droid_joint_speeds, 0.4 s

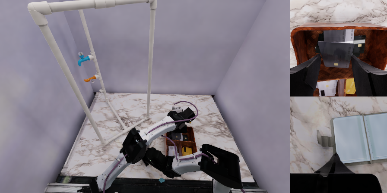R joints 68 105 42 34 14 6, 196 95 30, 53 70 -48, 79 -61 0, 0. L joints -56 139 135 -59 -17 -52, 334 -142 94, 48 -18 -86, -5 -98 18, 53. Camera -85 68 834, 71 0 -71, 2 -100 1

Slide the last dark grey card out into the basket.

[0.00, 0.00, 0.00, 0.00, 0.00, 0.00, 1.00, -0.01, 0.01, -0.10, 0.11, -0.01, 0.00, 0.46]
